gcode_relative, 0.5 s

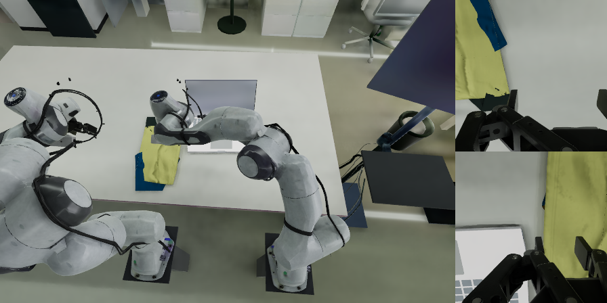R 462 269 136, 0 2 -100, -4 100 2, 41. L 387 612 298, 26 0 -97, 1 100 0, 88. Camera -126 -42 1129, 49 3 -87, 7 -100 0

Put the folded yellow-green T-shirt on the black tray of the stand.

T1 G91 G1 X0.0 Y-0.2 Z0.0 A0.1 B0.1 C-0.1 S41.3
T2 G91 G1 X0.1 Y-0.2 Z-2.0 A0.0 B0.2 C0.0 S88.1
